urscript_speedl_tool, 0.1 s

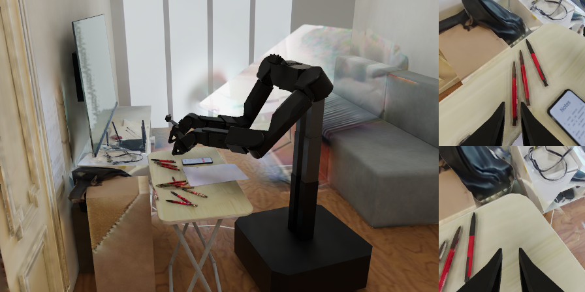R -260 710 2027, -63 75 18, 26 -1 97, 19. L -218 707 1843, -65 66 38, 51 0 86, 18. Camera 803, 0 34 94, 100 0 0

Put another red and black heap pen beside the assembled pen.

halt
